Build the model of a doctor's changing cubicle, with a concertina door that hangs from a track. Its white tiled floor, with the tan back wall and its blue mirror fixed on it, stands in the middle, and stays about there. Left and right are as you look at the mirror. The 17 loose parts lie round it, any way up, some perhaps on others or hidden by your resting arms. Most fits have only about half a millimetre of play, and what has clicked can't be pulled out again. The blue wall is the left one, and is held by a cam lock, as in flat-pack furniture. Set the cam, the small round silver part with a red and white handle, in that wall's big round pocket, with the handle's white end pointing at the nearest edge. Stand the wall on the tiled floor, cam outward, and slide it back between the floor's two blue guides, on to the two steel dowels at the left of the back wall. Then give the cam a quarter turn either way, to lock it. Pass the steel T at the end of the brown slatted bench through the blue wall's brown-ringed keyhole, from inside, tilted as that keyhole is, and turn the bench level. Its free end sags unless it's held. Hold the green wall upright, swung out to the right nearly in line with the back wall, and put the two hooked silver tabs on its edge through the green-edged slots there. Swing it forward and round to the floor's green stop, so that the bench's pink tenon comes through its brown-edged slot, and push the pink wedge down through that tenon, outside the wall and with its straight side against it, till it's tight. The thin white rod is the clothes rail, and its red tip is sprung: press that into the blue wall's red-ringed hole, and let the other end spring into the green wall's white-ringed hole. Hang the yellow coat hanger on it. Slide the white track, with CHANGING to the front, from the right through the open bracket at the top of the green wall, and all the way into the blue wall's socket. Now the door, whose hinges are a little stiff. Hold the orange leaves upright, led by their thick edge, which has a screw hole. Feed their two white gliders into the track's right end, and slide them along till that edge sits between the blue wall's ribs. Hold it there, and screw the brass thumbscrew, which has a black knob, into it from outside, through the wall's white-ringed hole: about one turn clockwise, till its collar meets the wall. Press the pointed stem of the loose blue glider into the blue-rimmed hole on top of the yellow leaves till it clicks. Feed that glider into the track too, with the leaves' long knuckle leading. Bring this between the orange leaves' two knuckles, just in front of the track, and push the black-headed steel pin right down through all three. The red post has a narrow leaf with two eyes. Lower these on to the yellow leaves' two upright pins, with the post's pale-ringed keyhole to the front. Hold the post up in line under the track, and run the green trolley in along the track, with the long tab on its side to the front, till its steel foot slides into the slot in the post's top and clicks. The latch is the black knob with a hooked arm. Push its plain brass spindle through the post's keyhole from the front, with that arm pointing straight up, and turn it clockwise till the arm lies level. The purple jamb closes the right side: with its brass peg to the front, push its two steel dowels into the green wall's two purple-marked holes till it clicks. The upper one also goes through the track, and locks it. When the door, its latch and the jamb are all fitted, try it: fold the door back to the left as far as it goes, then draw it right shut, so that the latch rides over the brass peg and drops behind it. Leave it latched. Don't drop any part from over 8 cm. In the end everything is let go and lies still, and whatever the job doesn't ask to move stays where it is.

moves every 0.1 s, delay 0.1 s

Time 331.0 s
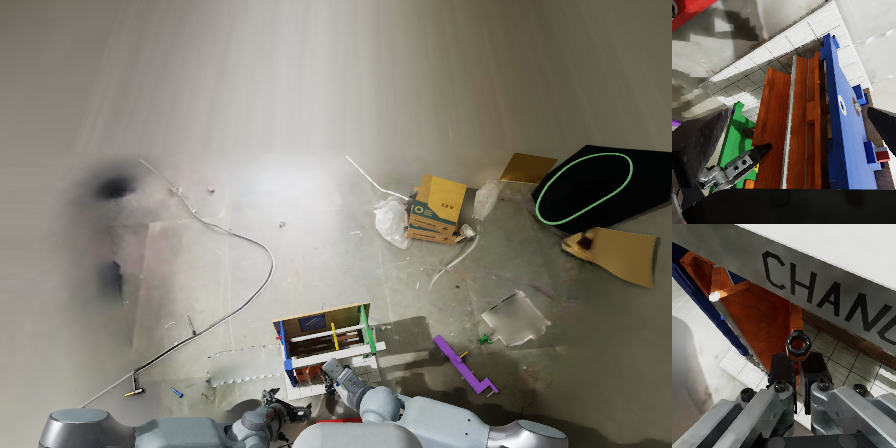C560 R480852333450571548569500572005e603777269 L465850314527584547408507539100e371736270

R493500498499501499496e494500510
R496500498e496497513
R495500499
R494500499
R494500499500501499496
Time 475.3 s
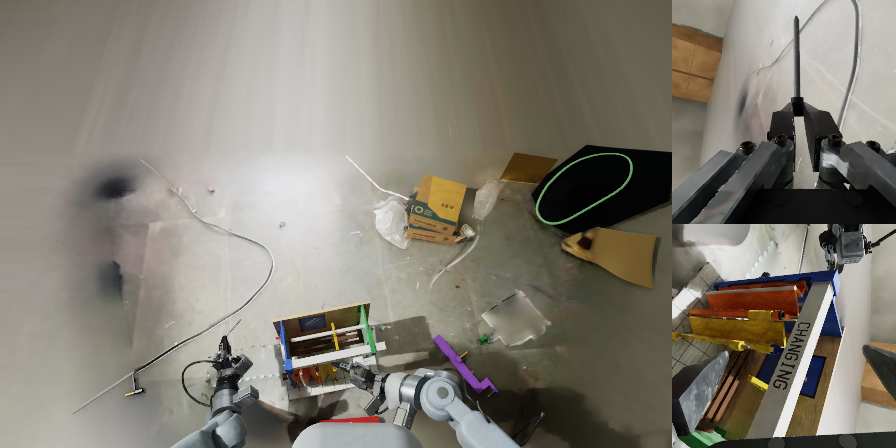C560 R494826324421552532455415526101e615772234 L412842354480533592542588478009e379759234

L513492493501507506492
L515488494502508508492
L514488493503508508492
L509493496502505505492
L507495496501504504492
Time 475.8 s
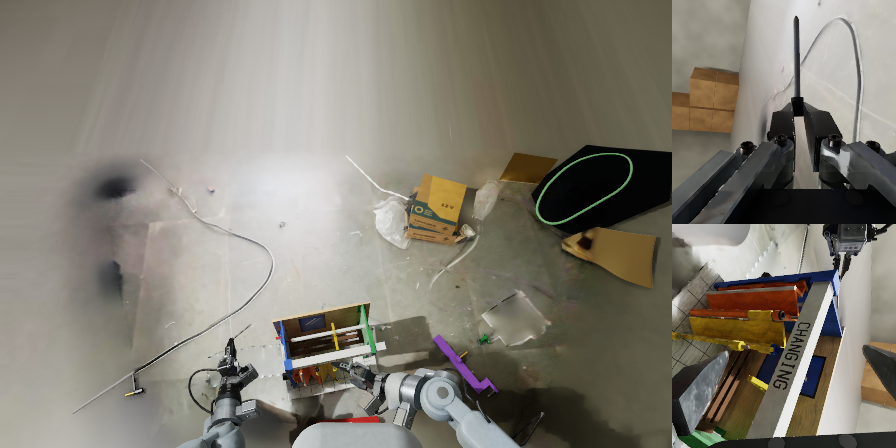C560 R494825324421552532455415526101e615772234 L417838351487528595528593477009e377755235

L508493497501504504492
L508493497501504504492
L508494497501504503492
L507494497501504503492
L506493498501504503492
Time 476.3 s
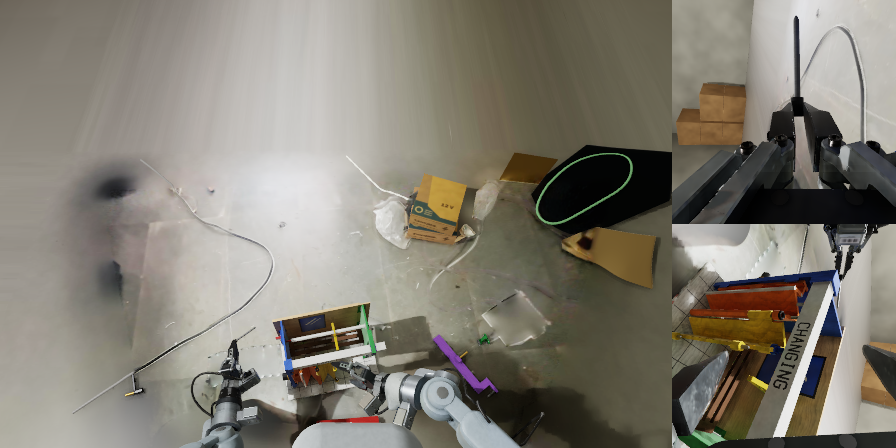C560 R494825324421552532455415526101e615772234 L420835349492525596520595477009e376753235

L506493498501504503492
L505495499501502502492
L503498499
L502498500
L502499500
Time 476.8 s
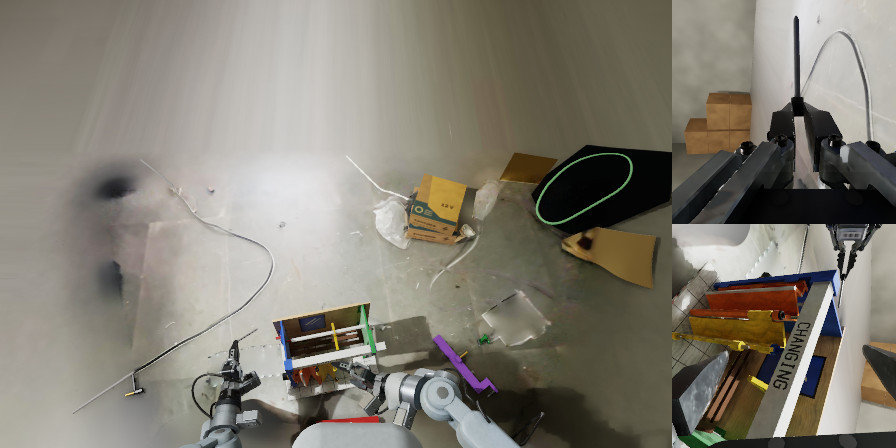C560 R494825324421552532455415526101e615772234 L422834348494524597516596477009e374751236

L502499500
L502499500
L502499500
L502499500
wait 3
L509491497502506506492
L517483493504511512492
L519482490504513514492
L521482489503513514492
L520483490503513514492
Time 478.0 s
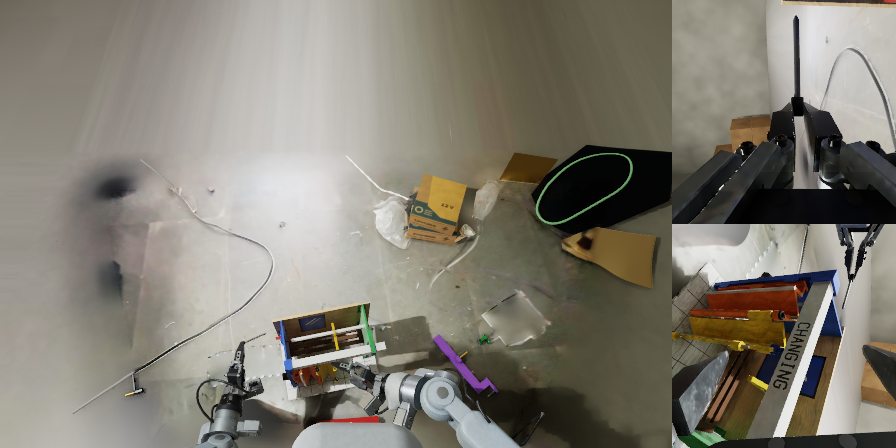C560 R494825324421552532455415526101e615772234 L429826345507518598494598483009e372747237

L521483490503513514492
L520485491503512514492e494486500
L521484491504512514492e495486499
L520485491504512514492
L520486491503513514492
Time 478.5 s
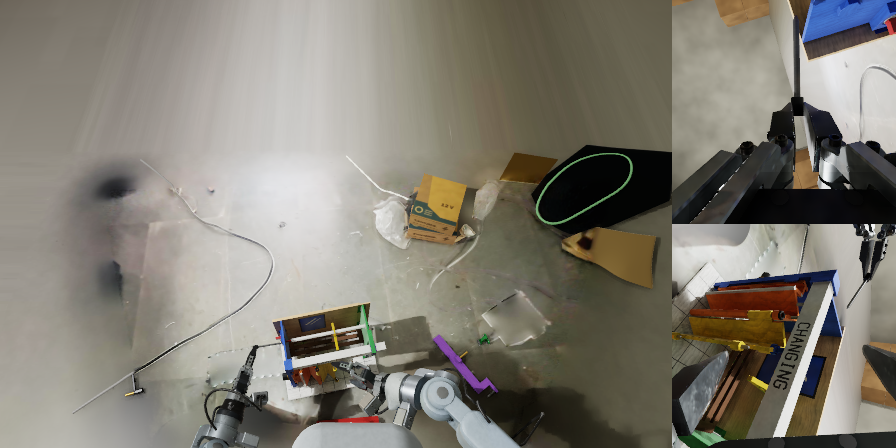C560 R494825324421552532455415526101e615772234 L441818340527514595466594496009e368739239

L521487491503513514492
L521487492504512514492e497489493
L521489492504511513492
L520490492504512514492
L521492492504512514492
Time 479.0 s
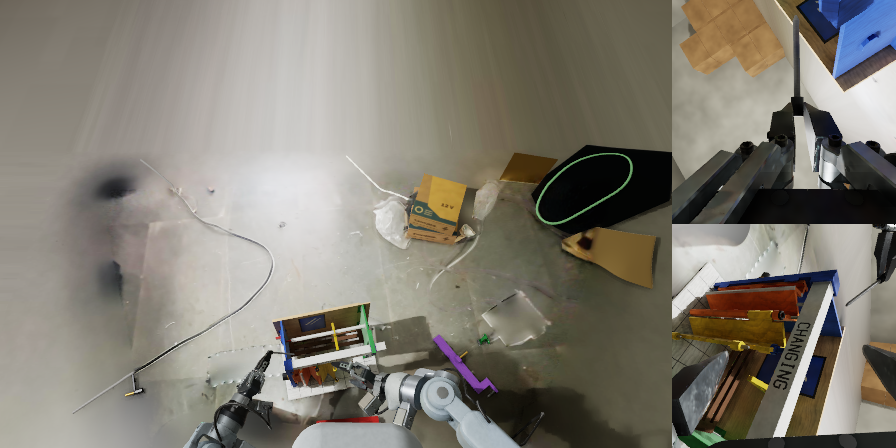C560 R494825324421552532455415526101e615772234 L453812334545516588444582514009e366732239

L521493492504512514492
L522495492504512514492e498491498
L520496492504512515492e498492497
L518498493504510515492
L518500494504510515492
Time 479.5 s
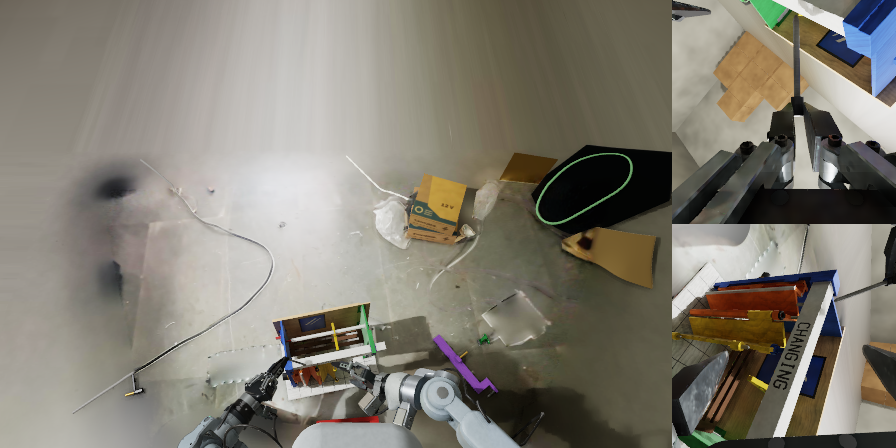C560 R494825324421552532455415526101e615772234 L463810330558523578429562534009e365728240

L518501495504511515492
L516502496504511515492
L515503497504510515492
L514504498505509516492
L513505500505509516492
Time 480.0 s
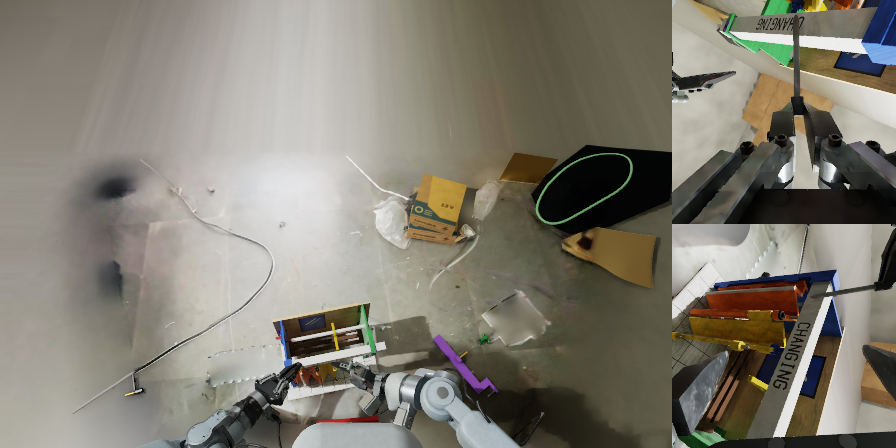C560 R494825324421552532455415526101e615772234 L472812327564534569424537553009e365727242

L513506501505509516492
L511504504506508515492
L509503505505506512492
L507503505504505509492e503510497
L506502505503504508492
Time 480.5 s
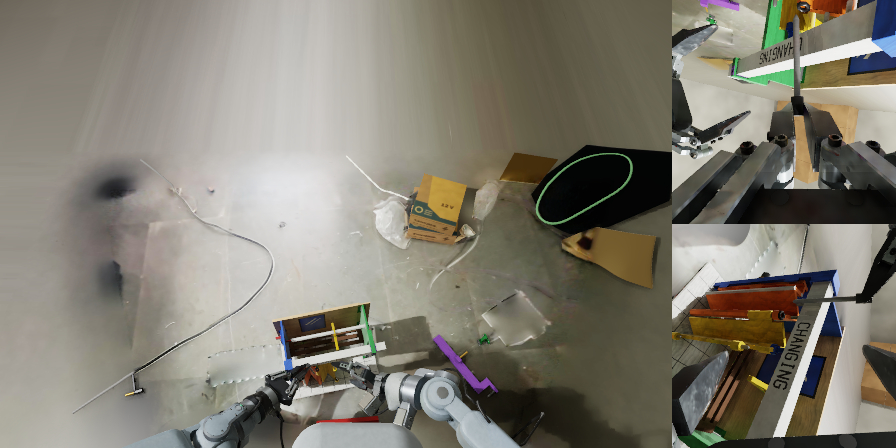C560 R494825324421552532455415526101e615772234 L477815327564544563426513566009e365730242

L505502505503503507492
L506501505503504507492
L505501505503504507492
L504500504502502505492
L502500502
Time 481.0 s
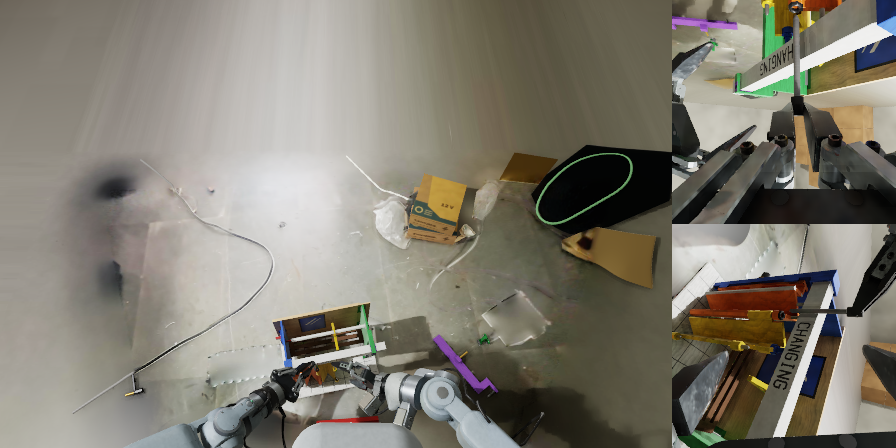C560 R494825324421552532455415526101e615772234 L480817329562549561430501571009e366734242

hold
hold
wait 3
L500503501500501500492
L501505502
L500506502
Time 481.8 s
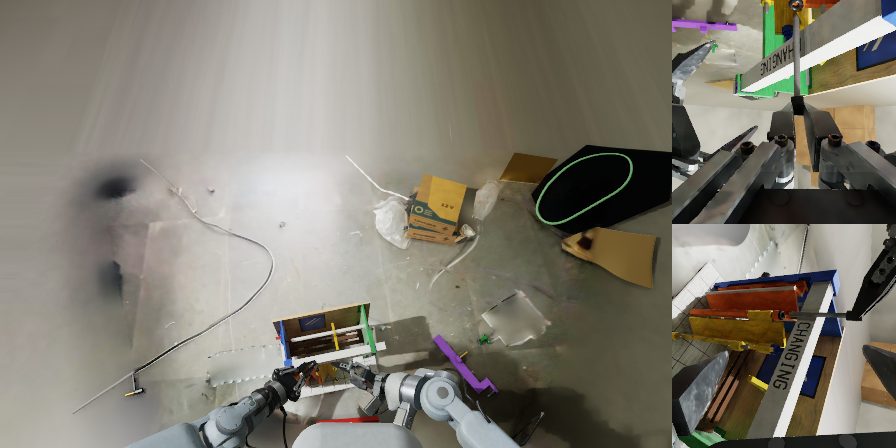C560 R494825324421552532455415526101e615772234 L481817330563549561430500572009e367735242

L500504501
L500502500
hold
hold
L499502499501502499492
L499502498501503499492
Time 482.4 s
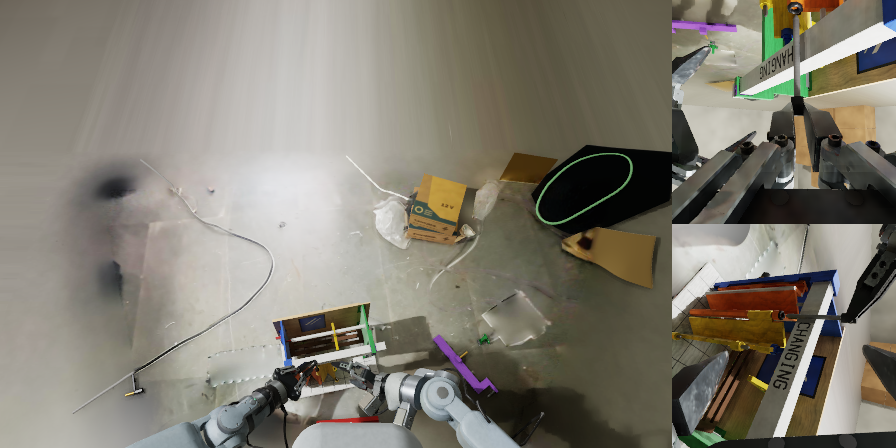C560 R494825324421552532455415526101e615772234 L481818329564548560431501572009e367736242

L497503499
hold
hold
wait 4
L500502500501500499492
L500504500
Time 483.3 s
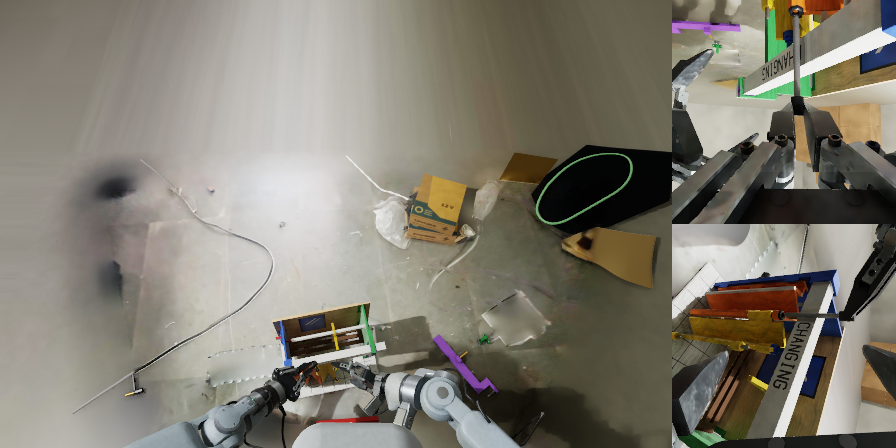C560 R494825324421552532455415526101e615772234 L481818330565547560432500573009e367736242

L500508499
L501507499
L500505499
L499502500
hold
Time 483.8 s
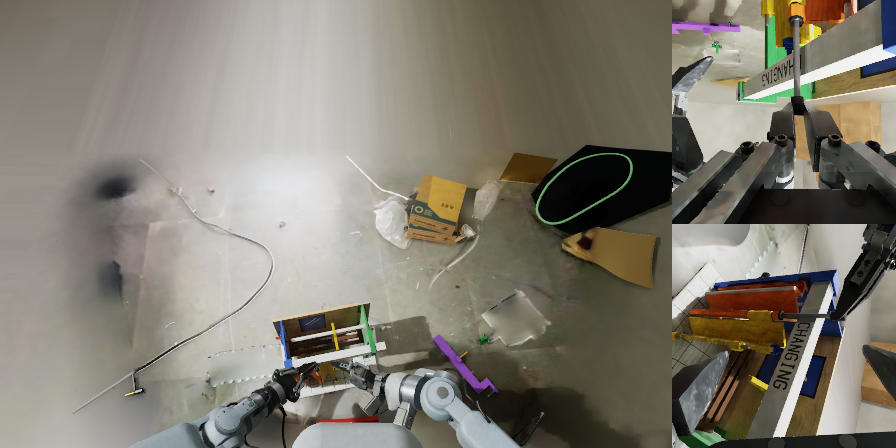C560 R494825324421552532455415526101e615772234 L481821329565546560432500573008e368738242

hold
L500504500
L500507500500499500492
L500507499
L500506499
L500507500
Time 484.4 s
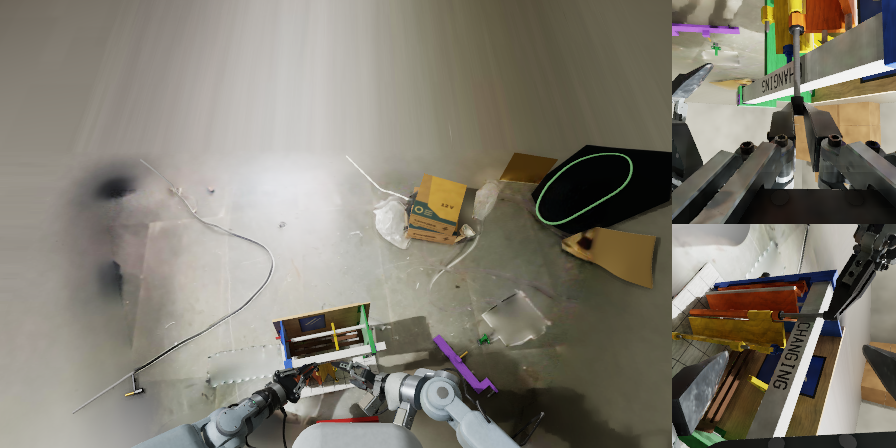C560 R494825324421552532455415526101e615772234 L481823329565546561432500573008e368739242

L500507500
L499504500
hold
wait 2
L500505500
L500509499
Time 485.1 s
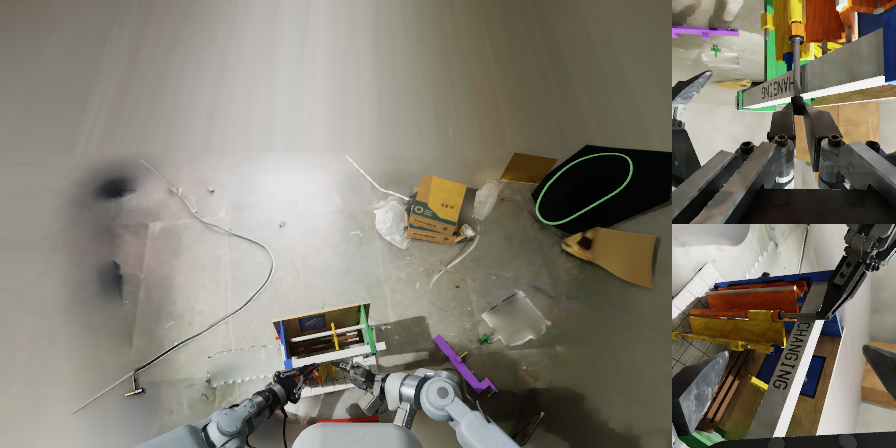C560 R494825324421552532455415526101e615772234 L481825329565546561432500573008e369741241

L500512499
L500513500
L500512500
L500510500
L500508500
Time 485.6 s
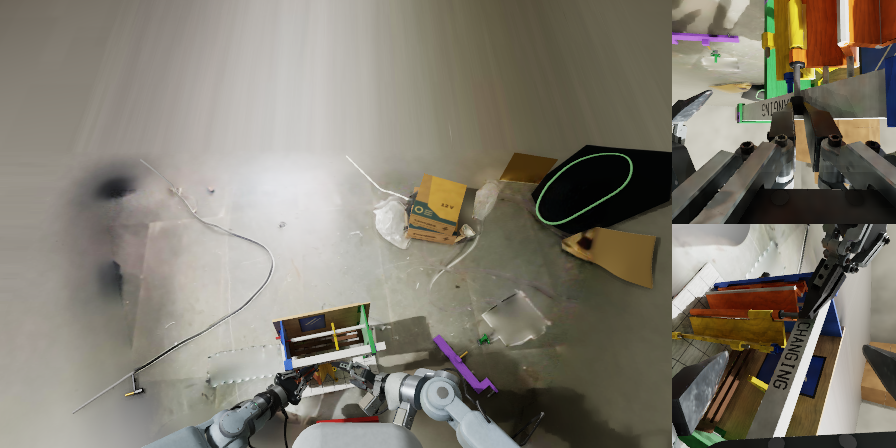C560 R494825324421552532455415526101e615772234 L481830329565546561431500573008e370744241

L499508500
L500508500
L500508500
L500505500
L500503500
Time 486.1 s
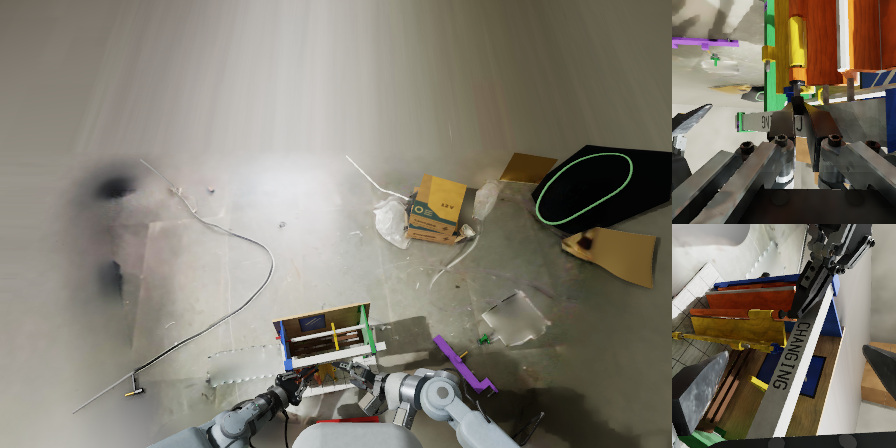C560 R494825324421552532455415526101e615772234 L481833329565546561431500573009e371746241

L500503499
L499503499
L499502499
L499502499
L499502499
L500502499
L500502499
L500502499
L499502499
L499502499
L499502500
L500502500
L499505499
L499508499
L499510499
L500508500
L500505500
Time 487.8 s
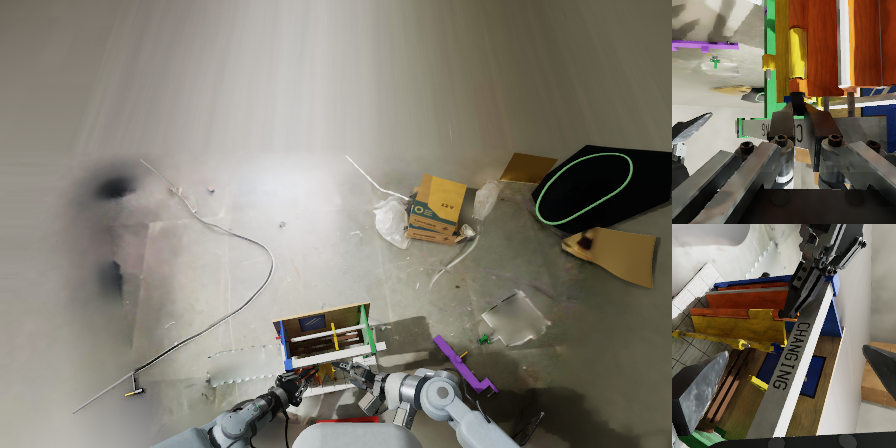C560 R494825324421552532455415526101e615772234 L481835329565546561431500573009e372748241

L499504499
L498504499
L498504499
L499504499
L499504499
L498504499
L498504499
L499504499
L498504499
L498504499
L498504499
L498504499
L499502500500500500514
L500501500
hold
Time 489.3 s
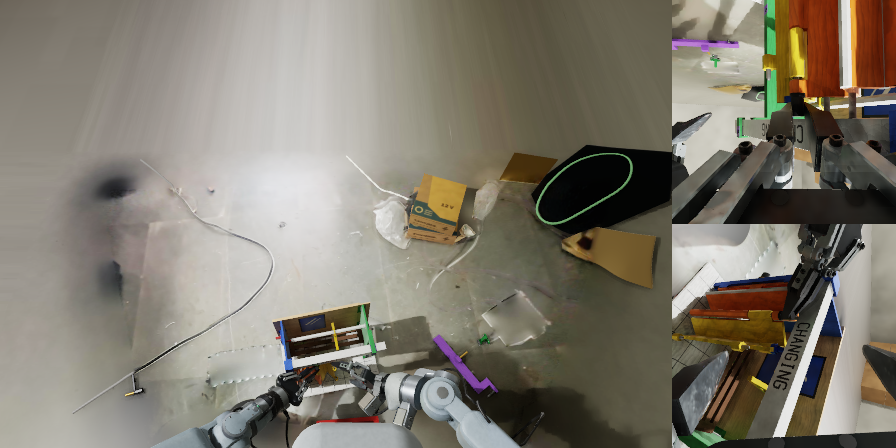C560 R494825324421552532455415526101e615772234 L481836329565546561432500573018e372748241

L501498501500500500495
L500498501500500500493
L500499501500500500495
hold
L501498501
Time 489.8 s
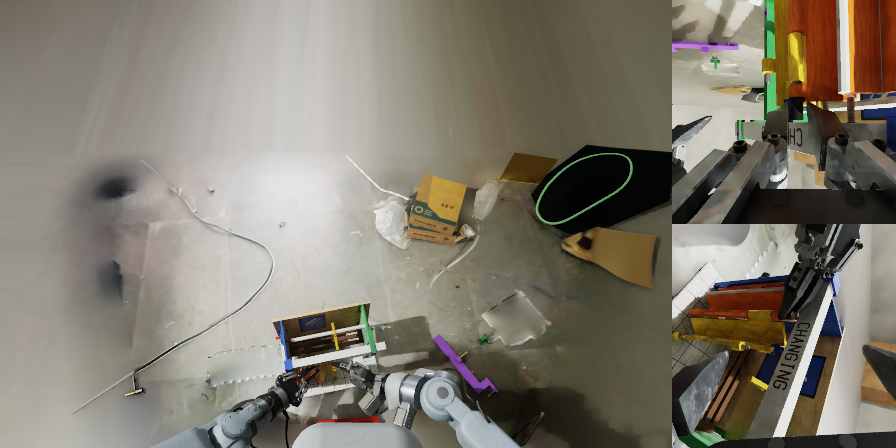C560 R494825324421552532455415526101e616771236 L481836329565546561432500573014e372748241

L501498501
L501498501
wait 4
Re508493511
Re516486521
Re518482527
Re517481528
Re515481529
Re513481529
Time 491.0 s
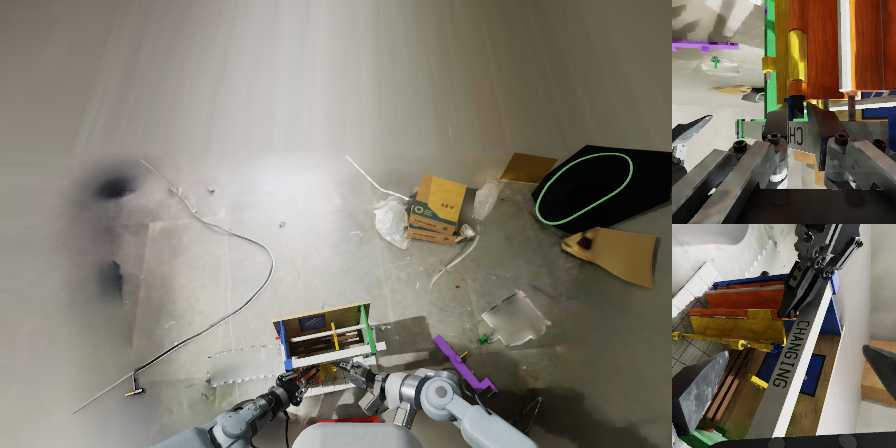C560 R494825324421552532455415526101e623763246 L481836329565546561432500573014e372748241

Re511480529
Re510480530
Re508479531
Re506479531
Re504479530
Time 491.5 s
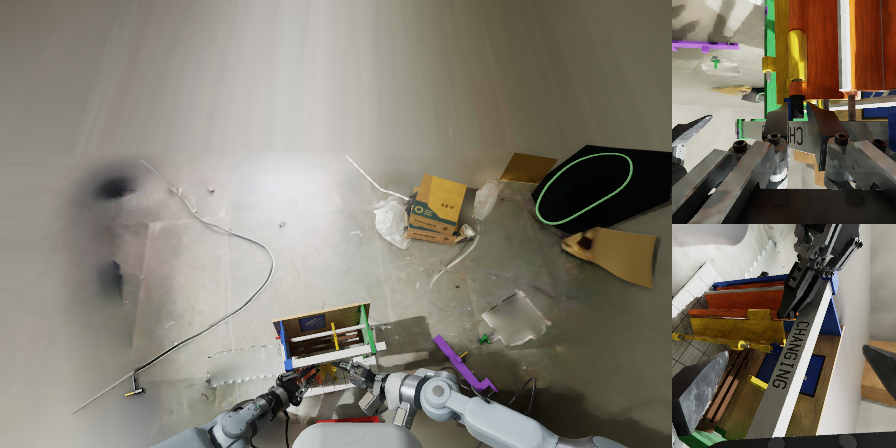C560 R494825324420551532455414526101e629753260 L481836329565546561432500573014e372748241

Re503478531
Re501483524
hold
hold
hold
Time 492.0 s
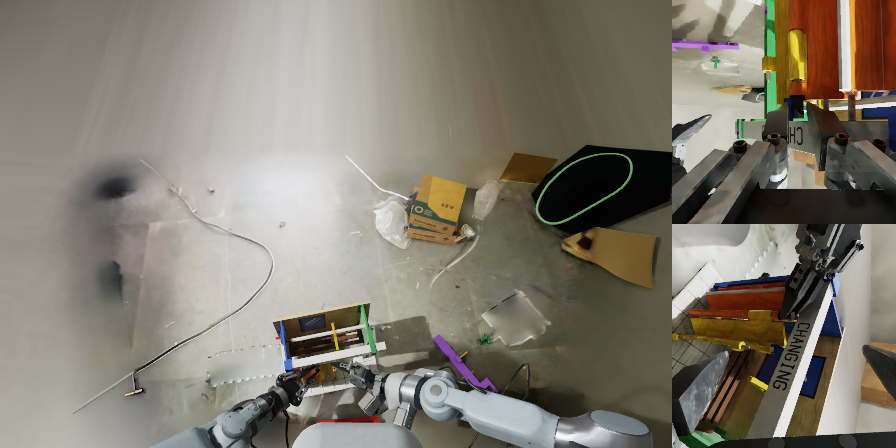C560 R494825324420552532455415526101e630746269 L481836329565546561432500573014e372747241

hold
R512506505505494497460 L492494491
R525513509509488493460 L483488482
R522512510506492494460 L487492485
R522511510506492495478 L488492485
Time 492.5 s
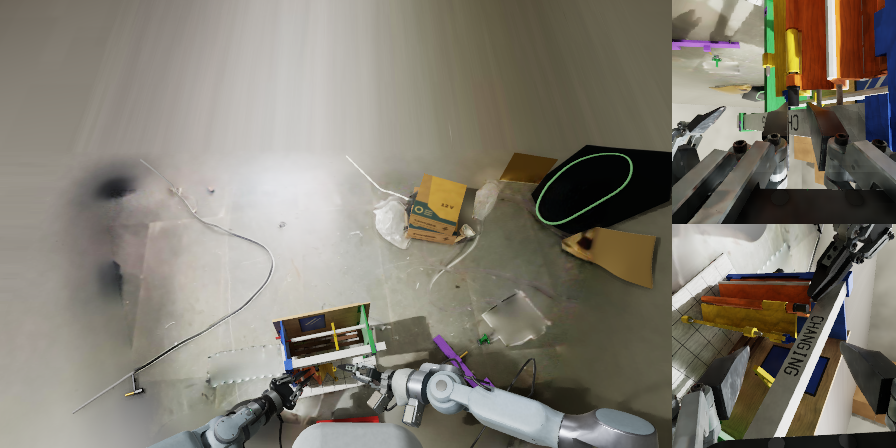C560 R501829326421555528447416514060e631743270 L476833325565546561432500573014e369741240

R525513508508488494490 L484488483
R523512510506492494500 L486493486
R521510509506493495500 L482502488498498497500
R523511506507490494500 L473507487496495494500
R525512509506492494500 L470513487495495497500
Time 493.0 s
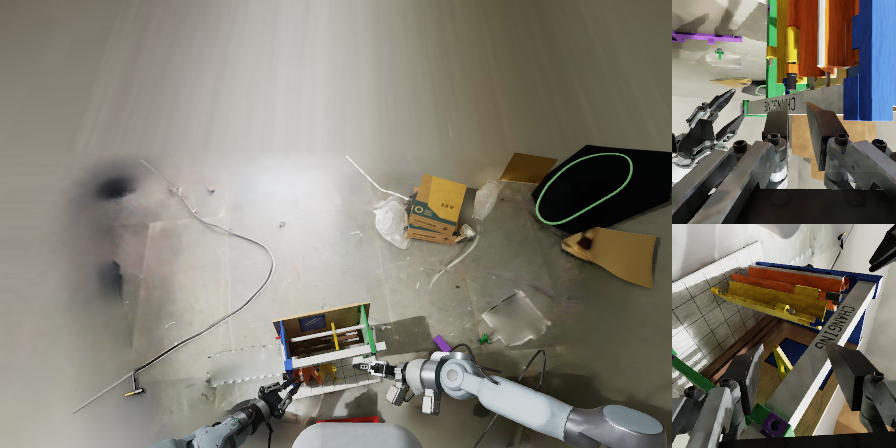C560 R511834329422559520439421494051e633740271 L467829320565544562429505571014e366731240

R522510509506492495500 L471512487495495497500
R522511507506490494500 L469511487495494496500
R525512509506491494500 L464514485494494496500
R525511510506491494500 L464513484494494496540
R527512509506490493500 L463513484495493497540
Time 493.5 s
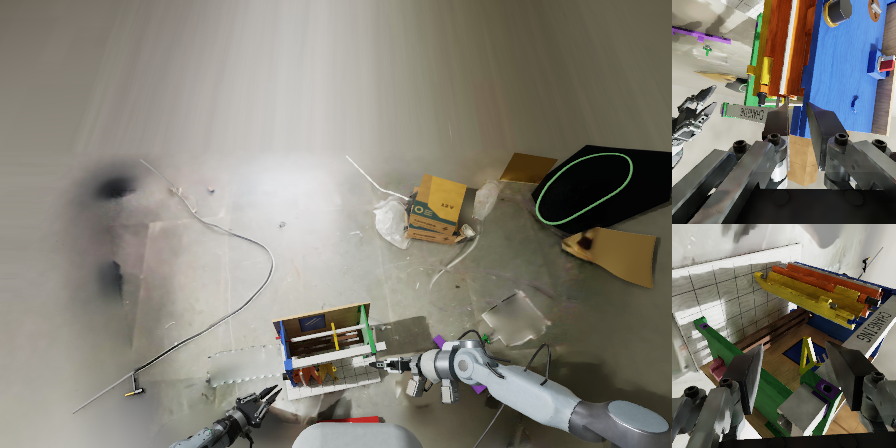C560 R523839332425565514434429475051e633737272 L452833315562544565423517562024e364724241

R524510510506490494500 L467512485496494497540
R525511510506490494500 L468511484495494497540
R526512510506490493500 L465510484495494497540
R523511509505491494500 L468509484496495498533
R523510509505491494500 L467509483495494499518
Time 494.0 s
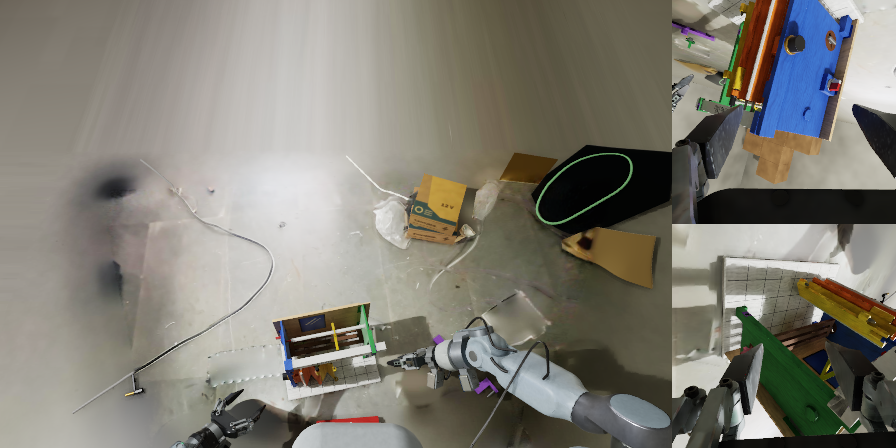C560 R535845336431572508433441456051e633735274 L436837309558545568419526552093e363719240

R525511509506490493500 L464506484495492498507
R523510509505490493500 L467505484496493498500
R523509509505490494500e496493513 L465506483495493498500
R524510510505489493500e496492514 L464505484495493498500
R525510510505490493500 L466505485495493499500
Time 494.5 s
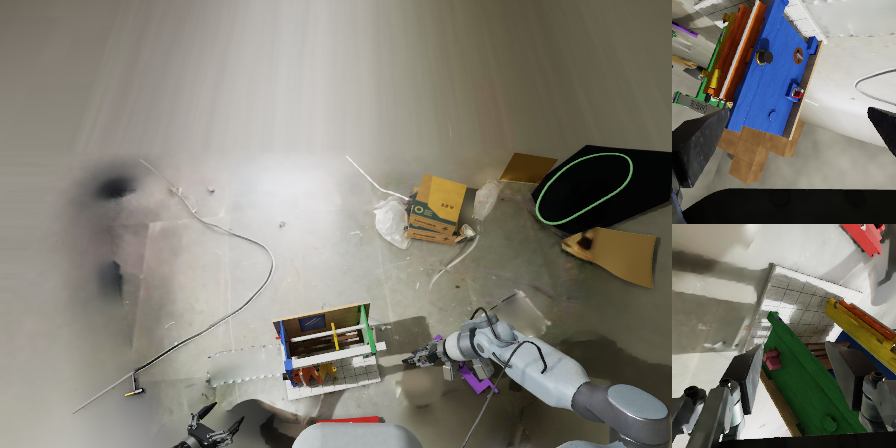C560 R548850339439579503437453438051e632732279 L420838303552548571415535539100e364716231

R526510512505489493500 L480504490497496500500
R531512512506486492500 L493502495e504502480
R521508510504491494500 L498501499e506505474
R521508510504491494500 L496501500
R527511510505487492500 L497501500
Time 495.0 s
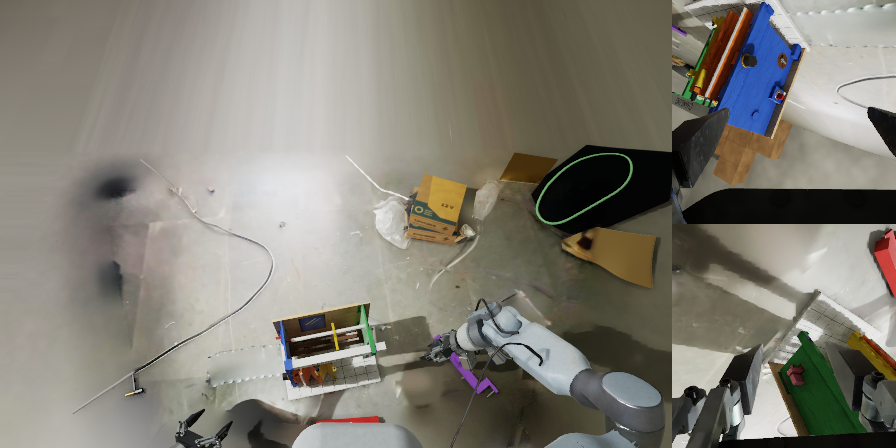C560 R560854343449586498446466423051e630730284 L415839301549549572413536535100e365715223

R521508510504491494500 L498501498e507505478
R522508510503491494500 L499501498e510507471
R527511510504486492500 L496500500
R521507510504491494500 L498500501
R521507509504491495500 Le509508479
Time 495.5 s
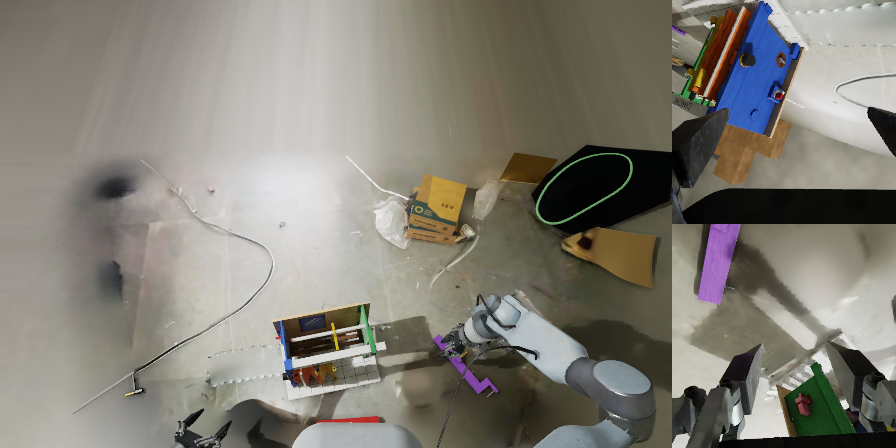C560 R573859348460591495458477412051e627729289 L415839301549549572413536535100e368717215

R528510510504486493500 L499501498e513510472
R522508509503491494500 L497500501
R521507510503491494500 L498500502
R528510510504486492500 Le508507485
R521507510503491495500 L499501498e511508481
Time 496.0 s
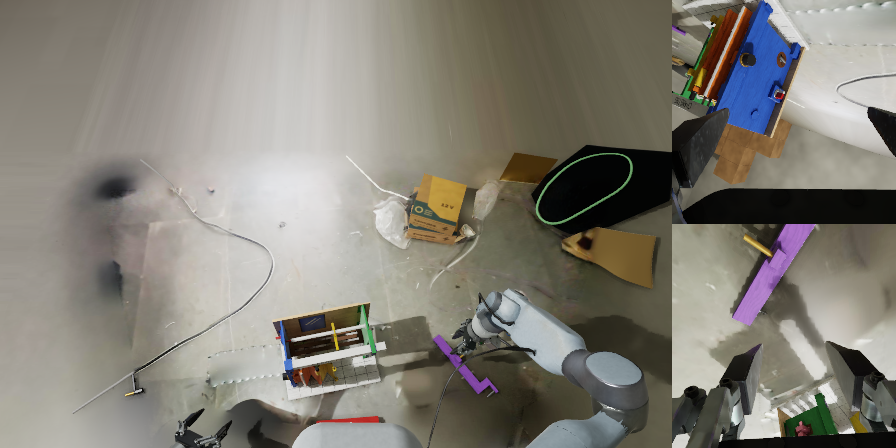C560 R585863352472596494477487404051e625729293 L415840300550550571414536535100e371720209

R521507510503491495500 L497500501
R528511511504486492500 L498500502
R520507508503490494500e491493513
R521507509503490495500e490492515 L499501498e508506488
R530509511504486492500 L499501498e509507486
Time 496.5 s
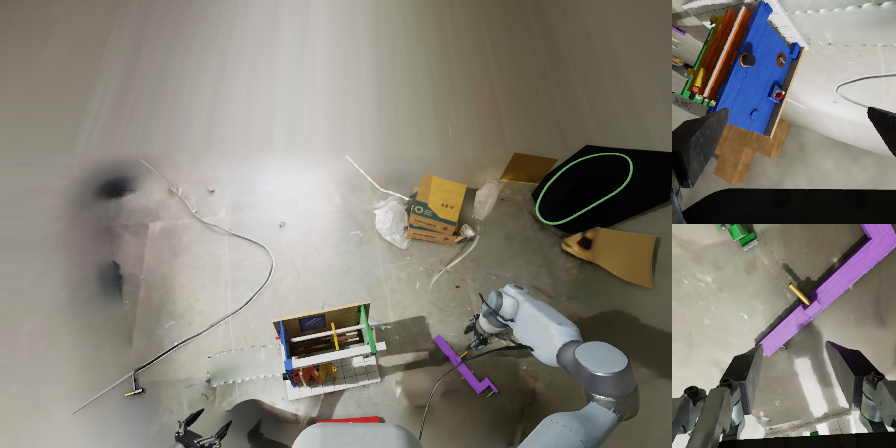C560 R595867356482598495494493400051e621728298 L415840300550550571414536535100e373722204

R524508509503490494500 L498500501
R520507508502491495500 L499500502
R521507509502490494500e487494515
R521508508502490494500e485492517
R516504505502493496500 Le505504493
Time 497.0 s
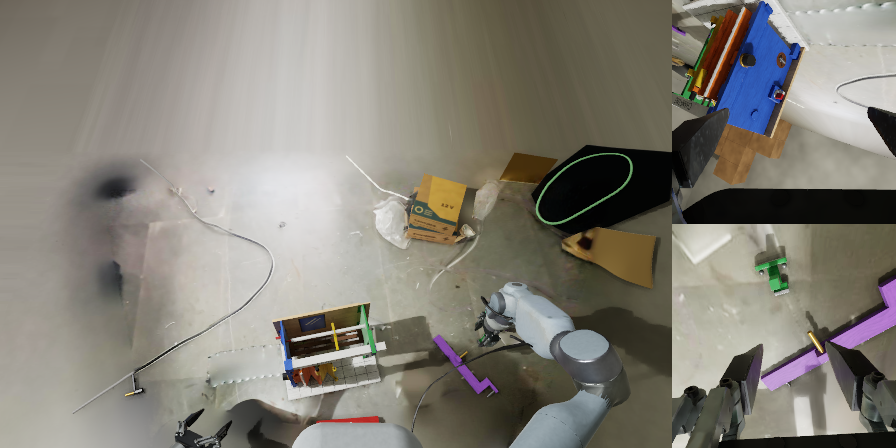C560 R607871360493600497513497401051e617726303 L415839300549549572413536535100e375723201

R514503504502495497500 Le506505492
R512503504501495497500e490494510
R511503504501495497500e487493513
R510502504501495496500
R510502503501496497500
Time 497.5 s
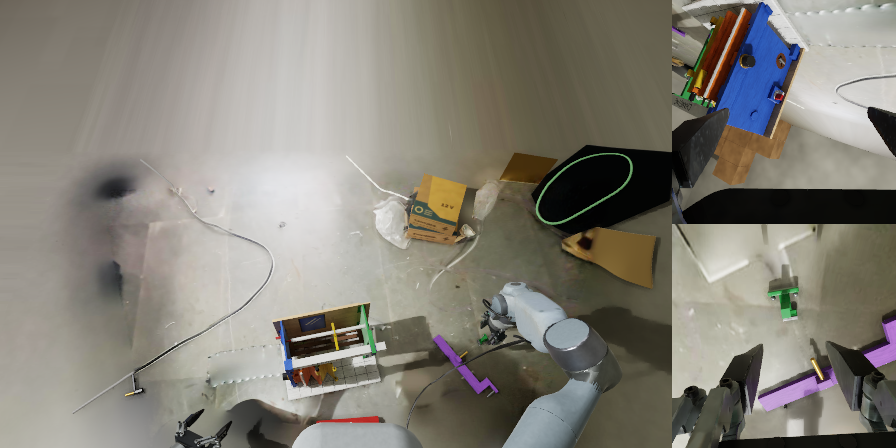C560 R613872362498600498521499402051e612724308 L415840300549550572413536535100e376724199

R508503503501496498500
R506503503501496498500e489496510
R506503502501496498500e486495512 Le504503495
R506501501500497498500 Le504503495
R505500501
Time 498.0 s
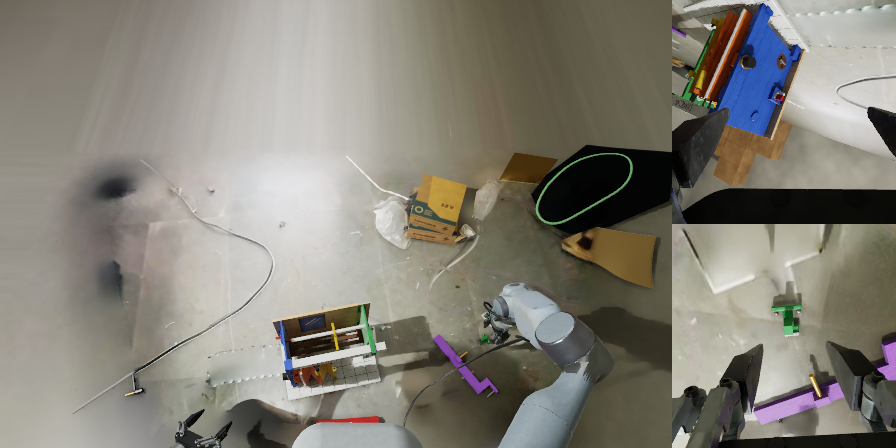C560 R616873363501600500527499404051e609723311 L415840300549550572413536535100e377725199

hold
hold
hold
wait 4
R497511500499498499478
R495519500498496499478
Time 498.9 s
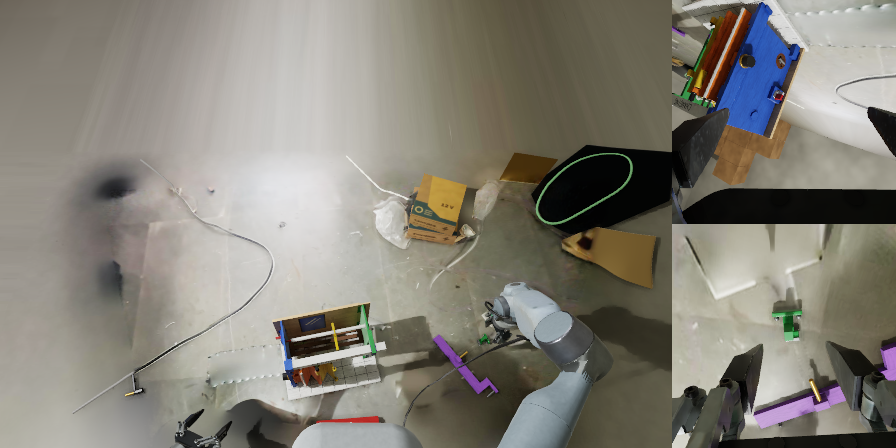C560 R616874364502600499528499404045e608724312 L415840300549550572413536535100e377725198

R496516499498497500485
R500513501
R501513502e486511506
R498512501500499500500e485510506
R503510499
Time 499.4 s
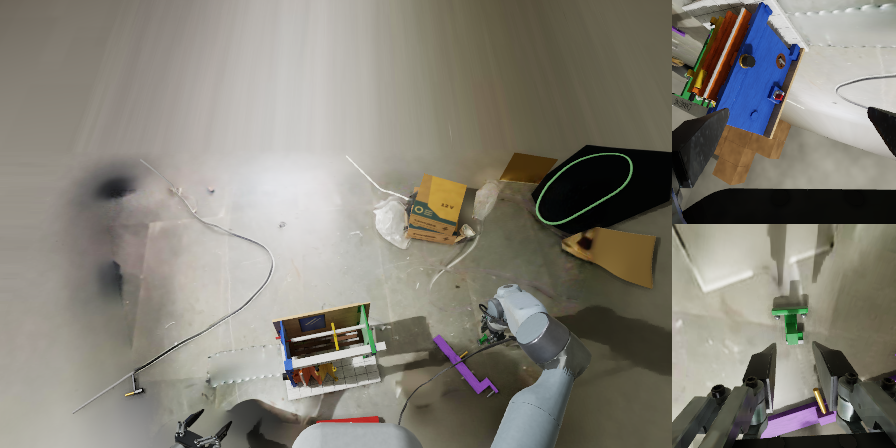C560 R613882363501600497531497405030e602731314 L415840300549550572413536535100e377725198

R504508500
R502508500
R500507501
R500507502
R499508501
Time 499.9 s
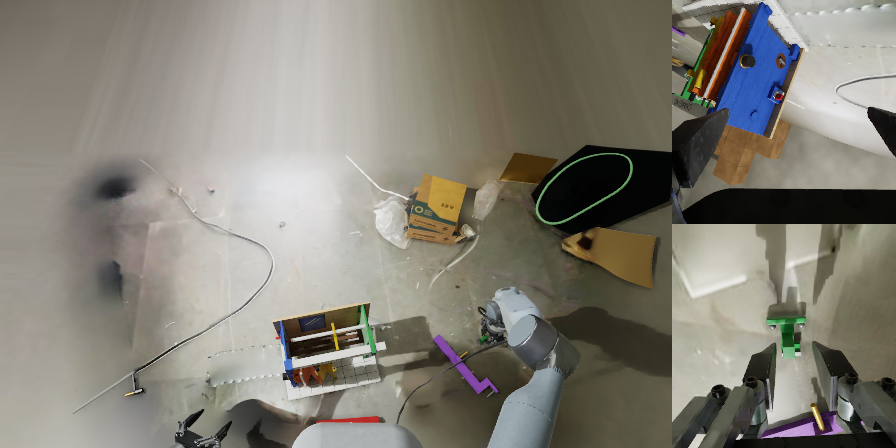C560 R615886363502600497531497405030e600735314 L415840300549550572413536535100e377725198

R499505501
R499501501500500500470
R499499502500500500470
R499500502500500500481
R499500501501500500492
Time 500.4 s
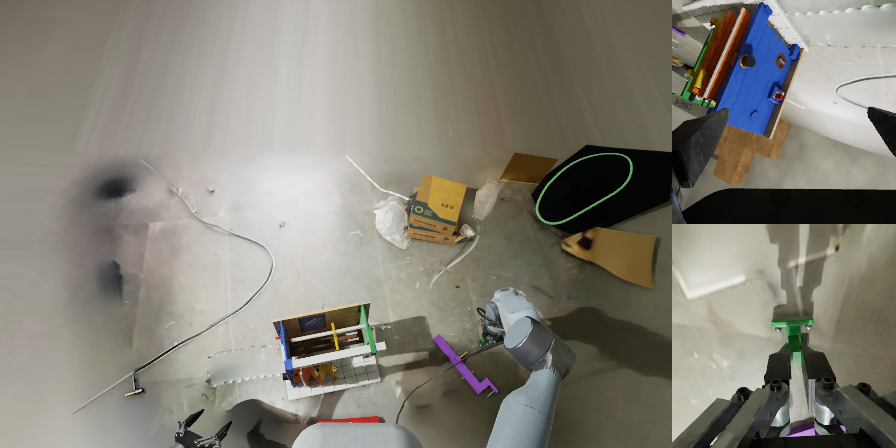C560 R615887363502600497531496405009e599737314 L415840300549550572413536535100e377725198

R499500501501501500492
R498500500500500500492
hold
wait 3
R500487500
R500475501
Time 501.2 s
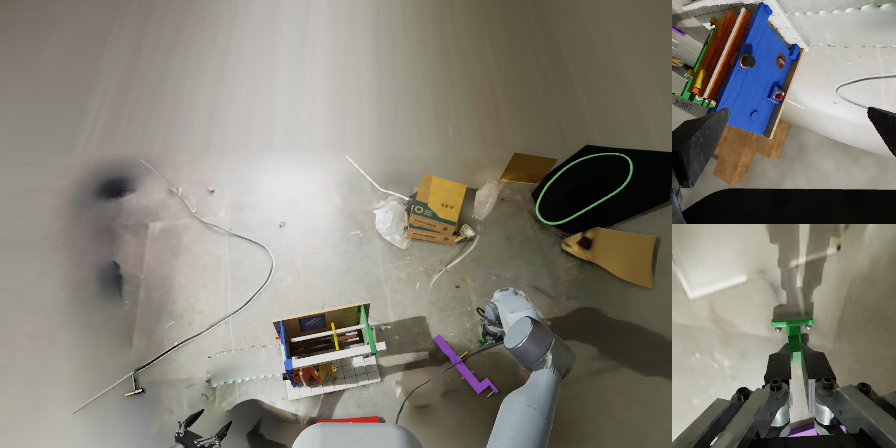C560 R614886362502600497531496405009e600734314 L415840300549550572413536535100e377725198

R497469500500502500492
R493472496500503501492
R480485486500506501492
R472495481499509500492
R467500479498508501492
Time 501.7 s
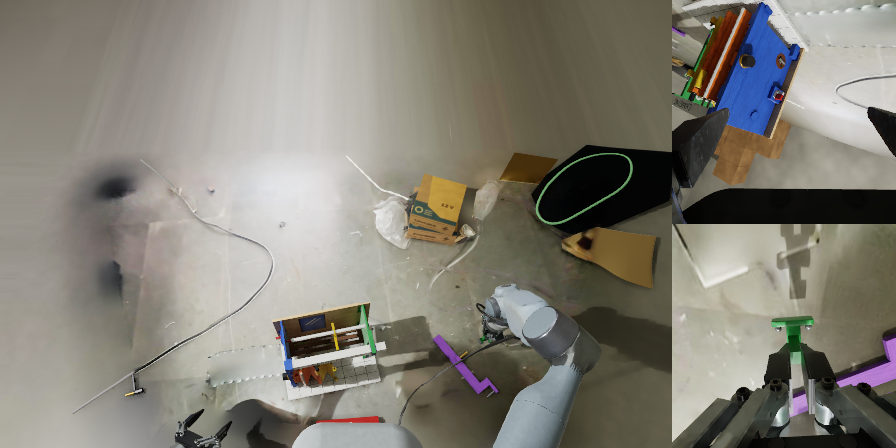C560 R609876359503600496522496403009e605722314 L415840300549550572413536535100e377725198

R468499481499509501492
R468498481500510501492
R474499484500507501492
R474499483500507501492
R471499482501510501492
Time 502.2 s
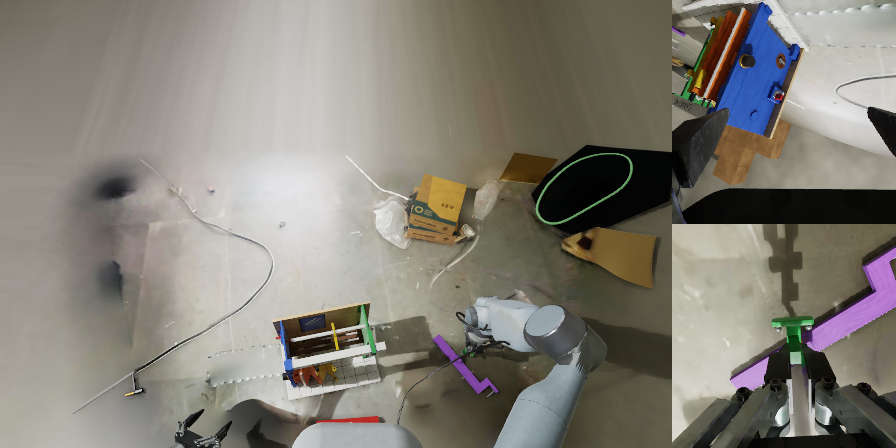C560 R596876351502600495508495400009e605719314 L415840300549550572413536535100e377725198

R474499484500507501492
R474501483500507501492e498498501
R473502483501509500492
R477502484500506500492
R477504484500506501492
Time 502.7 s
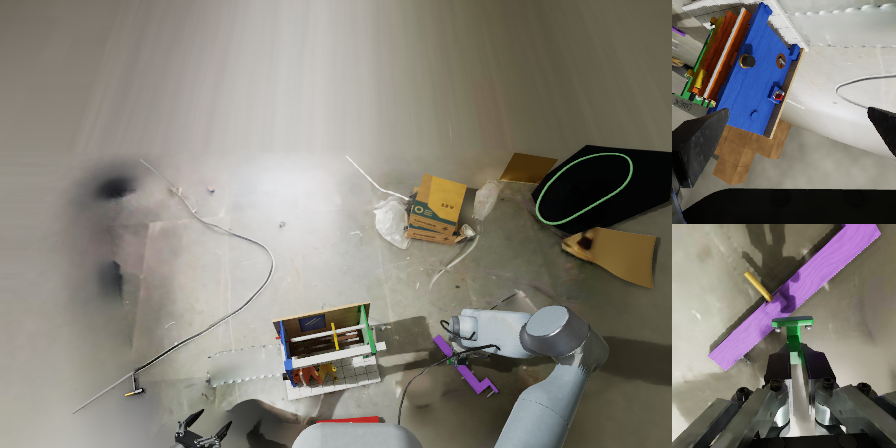C560 R583877342501600496493496400009e606719314 L415840300549550572413536535100e377725198

R476506484500508500492
R474507481500507500492
R481506486500505501492
R486507489500504501492
R490508493500503500492
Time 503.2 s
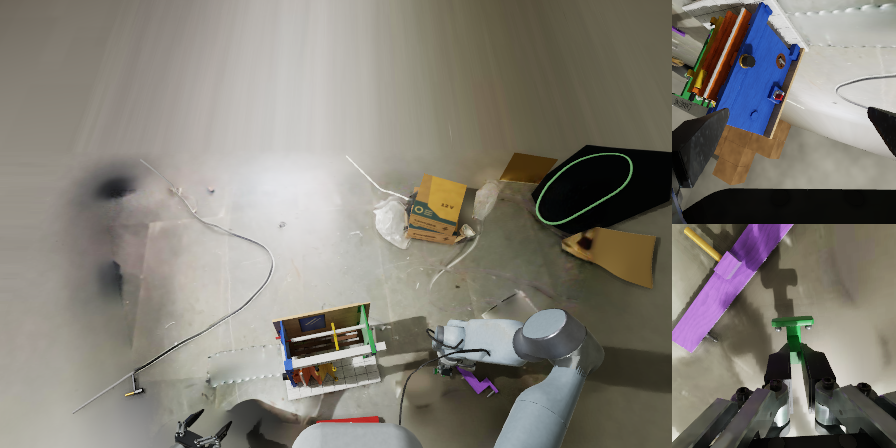C560 R574880337501600497482497402009e605723314 L415840300549550572413536535100e377725198

R491509493500502500492
R493507496500502500492
R498506498
R500506501
R501507502
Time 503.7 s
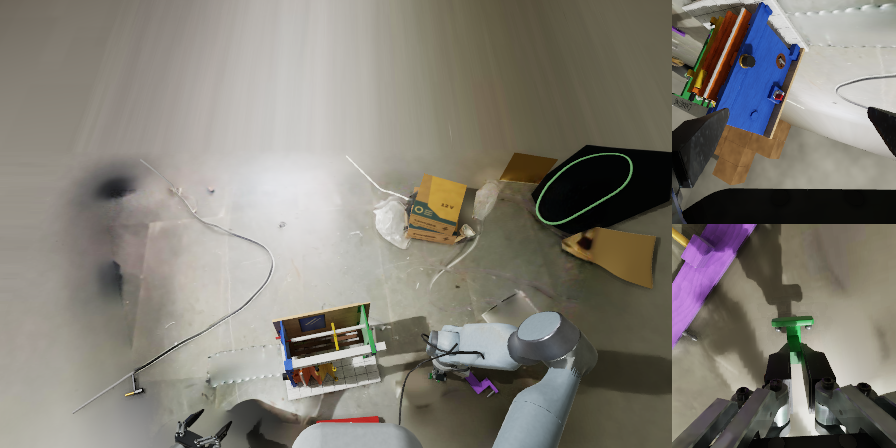C560 R571883334501600496480496402009e604726314 L415840300549550572413536535100e377725198

R500508502
R500508502e493504504
R500504501e494501503
R502501501
R502500501
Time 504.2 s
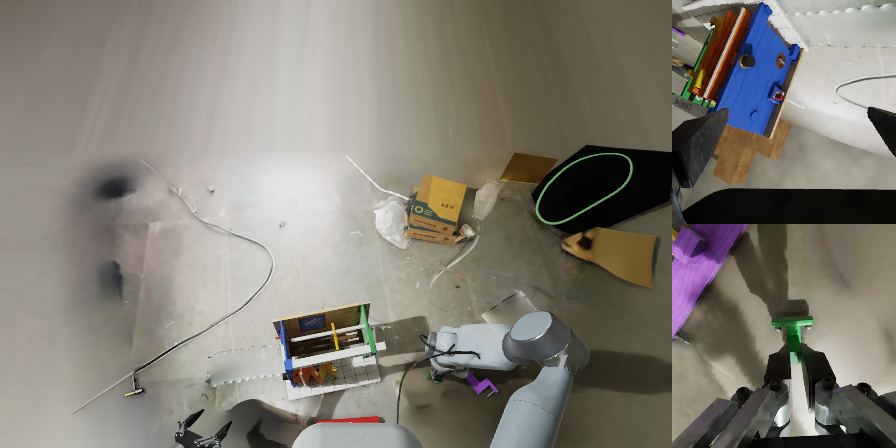C560 R571886334500600496480496402009e602728315 L415840300549550572413536535100e377725198

R501500502
R502500502
R502499502
R501499501
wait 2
R501501502
R502502502
R502503502
R502504501
R501503500
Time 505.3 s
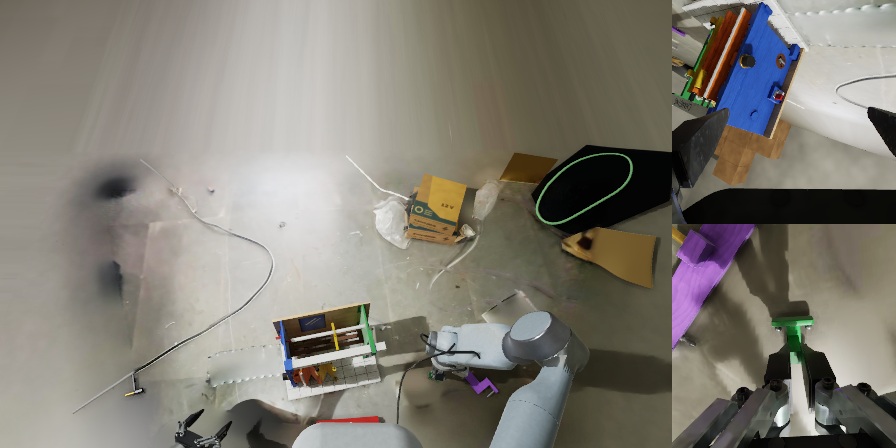C560 R571887335501600496479497402009e602728315 L415840300549550572413536535100e377725198

R501502500
hold
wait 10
R501500500500500500514
R501500501500500500509
R501500501500500500507
